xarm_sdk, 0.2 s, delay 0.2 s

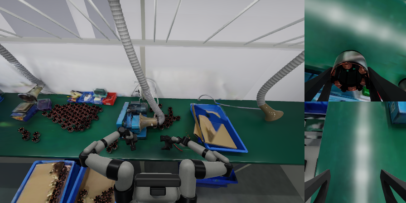R 371 -70 96, -3 70 -71, 100 4 0, 71. L 391 203 74, -1 1 -100, -34 94 1, 49. Camera -104 33 1144, 70 -1 -72, 2 -100 2
right.set_servo_cartesian([370.9, -69.9, 95.5, -179.9, -44.5, 92.2])
right.set_gripper_position(673)
left.set_servo_cartesian([390.5, 203.4, 73.8, 179.6, -0.2, -160.2])
left.set_gripper_position(459)

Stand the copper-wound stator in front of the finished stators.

right.set_servo_cartesian([379.5, -43.7, 85.6, -179.5, -53.9, 91.7])
right.set_gripper_position(684)
left.set_servo_cartesian([386.9, 141.0, 80.5, 180.0, -0.2, -166.2])
left.set_gripper_position(60)
